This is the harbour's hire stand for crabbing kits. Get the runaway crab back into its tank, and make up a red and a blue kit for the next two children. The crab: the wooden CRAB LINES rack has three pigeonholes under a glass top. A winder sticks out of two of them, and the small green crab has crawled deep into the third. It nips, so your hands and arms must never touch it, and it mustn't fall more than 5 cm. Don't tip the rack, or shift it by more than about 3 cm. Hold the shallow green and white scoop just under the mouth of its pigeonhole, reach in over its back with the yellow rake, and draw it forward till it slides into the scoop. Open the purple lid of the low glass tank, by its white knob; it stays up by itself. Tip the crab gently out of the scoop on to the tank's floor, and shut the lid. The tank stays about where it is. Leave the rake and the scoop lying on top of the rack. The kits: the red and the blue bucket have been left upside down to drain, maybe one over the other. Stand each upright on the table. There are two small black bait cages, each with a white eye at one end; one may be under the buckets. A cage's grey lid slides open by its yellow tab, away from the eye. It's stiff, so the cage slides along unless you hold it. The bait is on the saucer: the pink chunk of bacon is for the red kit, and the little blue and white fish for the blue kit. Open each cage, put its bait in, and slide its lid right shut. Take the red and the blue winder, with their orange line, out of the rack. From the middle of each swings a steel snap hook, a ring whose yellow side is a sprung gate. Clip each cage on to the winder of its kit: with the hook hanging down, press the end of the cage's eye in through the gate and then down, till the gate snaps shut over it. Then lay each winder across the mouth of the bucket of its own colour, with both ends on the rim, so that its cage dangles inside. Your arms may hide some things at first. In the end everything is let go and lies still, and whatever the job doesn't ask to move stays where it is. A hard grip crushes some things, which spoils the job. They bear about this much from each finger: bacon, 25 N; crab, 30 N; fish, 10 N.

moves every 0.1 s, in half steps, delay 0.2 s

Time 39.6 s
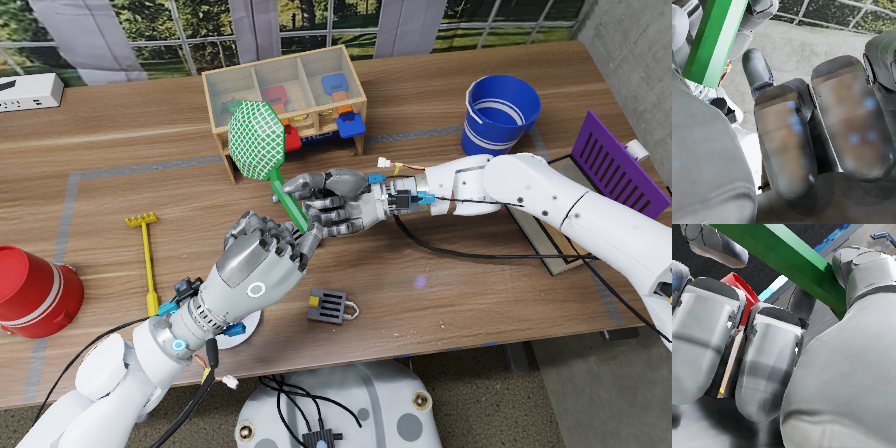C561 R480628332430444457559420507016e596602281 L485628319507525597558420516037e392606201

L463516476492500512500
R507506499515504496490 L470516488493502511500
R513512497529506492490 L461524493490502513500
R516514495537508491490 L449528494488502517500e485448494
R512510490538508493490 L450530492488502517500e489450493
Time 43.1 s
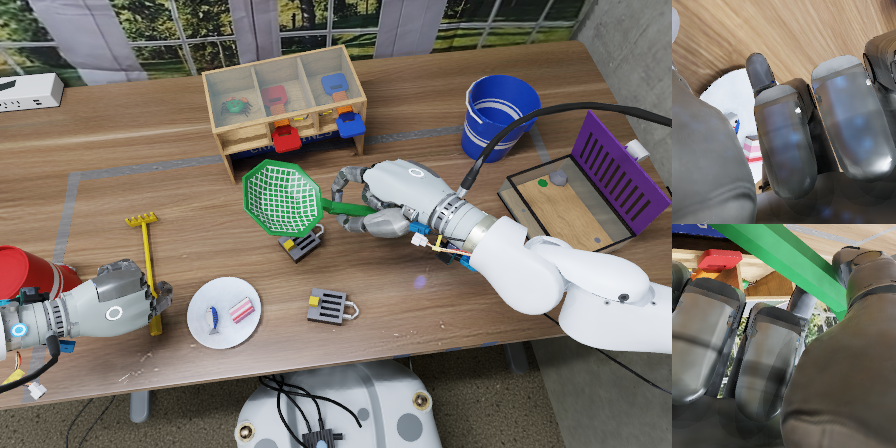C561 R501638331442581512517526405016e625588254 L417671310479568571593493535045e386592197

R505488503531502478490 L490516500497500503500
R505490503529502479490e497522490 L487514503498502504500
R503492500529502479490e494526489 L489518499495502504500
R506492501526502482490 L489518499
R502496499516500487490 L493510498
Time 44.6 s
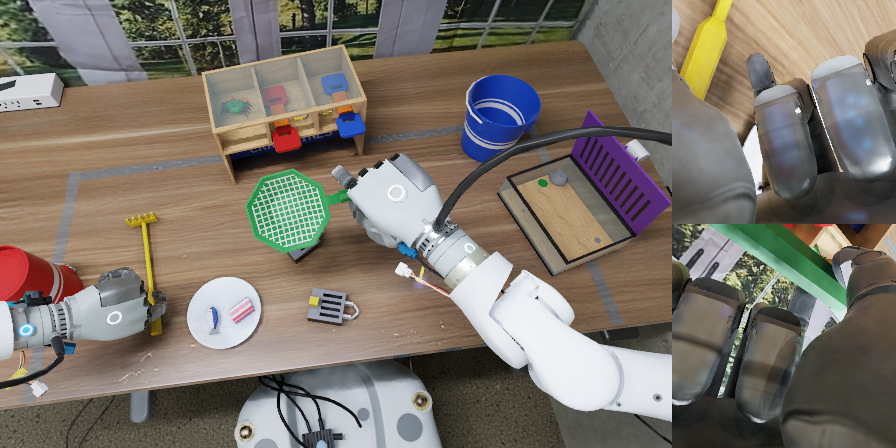C561 R505633334479577561535564431016e622599251 L412680309476569568594499535045e388598200

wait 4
R489520506487510503490 L512512498498504501500
R479540512477520506490 L526526497498506501500
R476538509478518505490 L523530497
R482528507483514504490 L512530498
R486522508485512504490 L498528501
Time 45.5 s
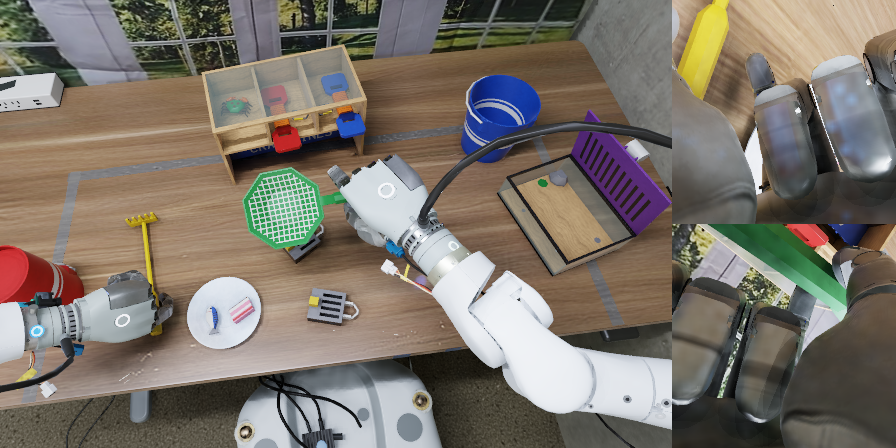C561 R502638335483583553526556421016e617606253 L415684309477570568595499532045e389600200

R485522507487512503490 L497530500
R485524507486512501490 L499518498500500500460
R485524507484512503490 L499506498500500500460e495492504
R486522508487512503490 L499504498500500500481e494488502
R485522510487512503490 L496504498498500501490
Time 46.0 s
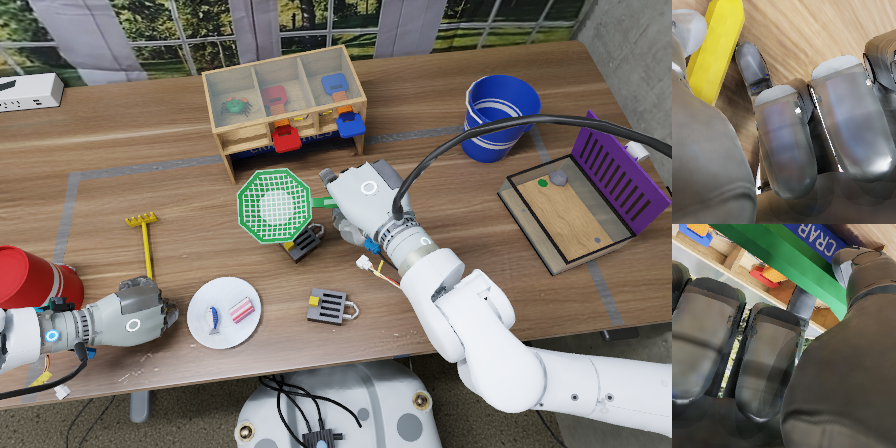C561 R498644337486589543515545412016e607616256 L416689309478570568595499532014e390602201

R485526507485512504490 L494502499498498501490
R486524508487512503490 L494502499498498501490
R486524508486512501490 L496502498
R485524507486512501490
R485522510487512503490 L507474505
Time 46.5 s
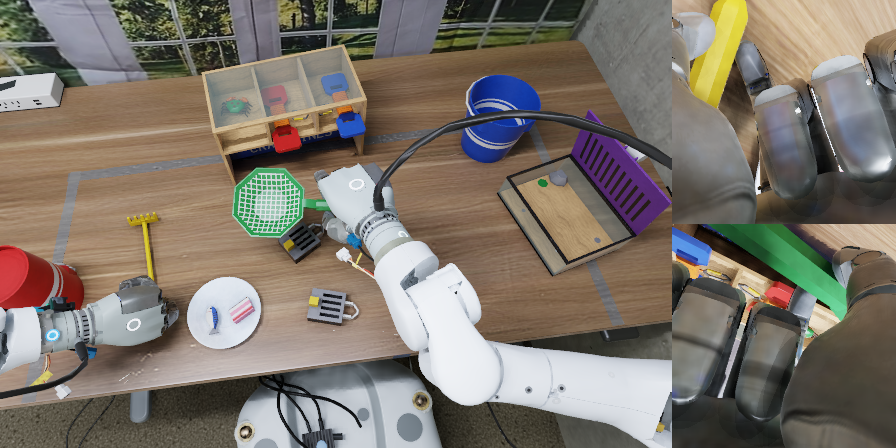C561 R495650339488594533505534406016e597622259 L416689309478570568595499532014e389600202

R486524508487512503490 L518448509
R486524508487512503490 L525426518
R486522508484512503490e455522495 L526420520
R488520507487510503490e458524490 L525420521
R495518509490510503490 L526418523
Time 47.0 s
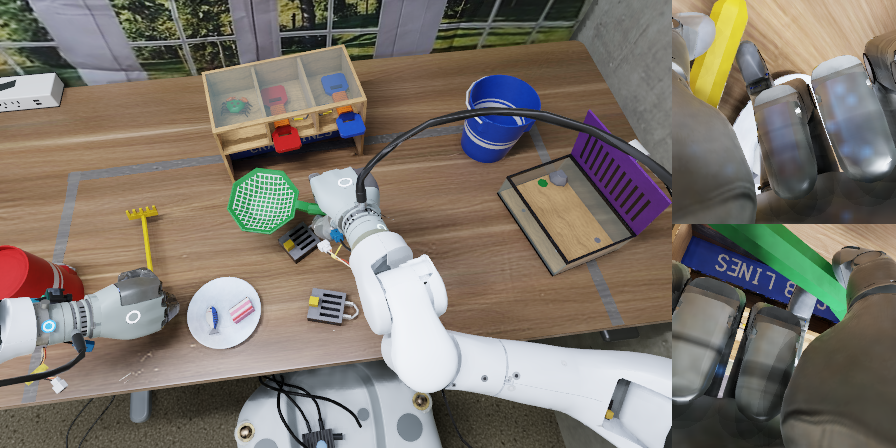C561 R491656340489597523494522403016e587625261 L419679310477571566594500533014e388597202

R496518508490508500490 L523424522
R495512507493506501490 L521434519
R495506507496506501490e474514487 L517444517
R497504503e479516481 L510464512
R497512503493504501490 L505482509e506512501
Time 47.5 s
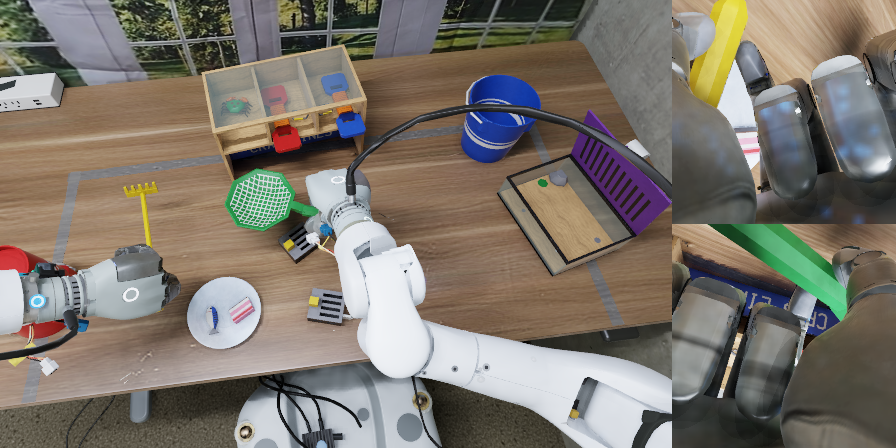C561 R489659342489598517487515402016e580628261 L424664313477571567595500533014e387595204

R497516505491508502490 L503492503e506516498
R492514506491508502490 L508492504
R491514508491508502490 L507494502
R493514508491508502490e464512488 L506496501
R495512507493508501490e463514483 L503496500
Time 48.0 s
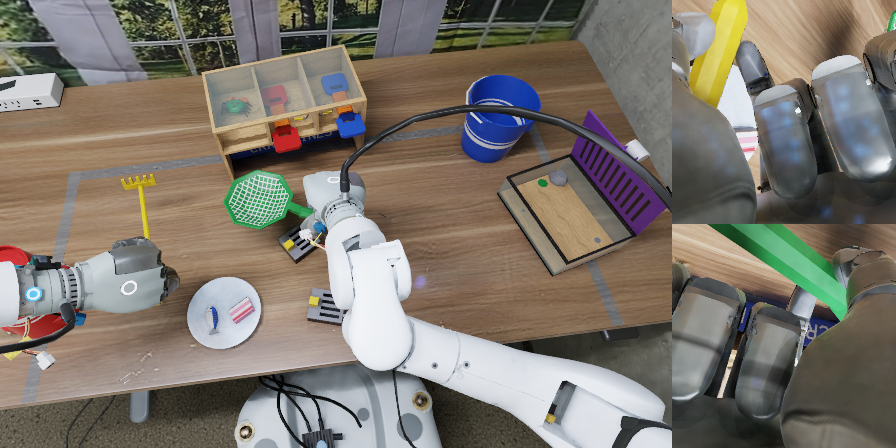C561 R487663342488599510482508402016e574631259 L424662314477570567595500533014e387596205

R498514504493506501490
R497514503493506501490
R495512504491506502490
R494508505494506502490 Le506512498
R499504506e482506491 Le506512498
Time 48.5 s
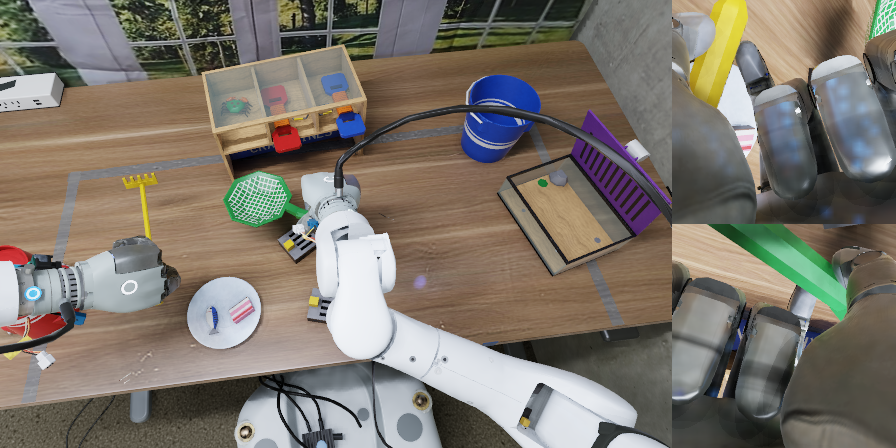C561 R485666343487599505476501403016e567632258 L424661314477570568595500532014e387596205

Re488506489
hold
hold
hold
hold
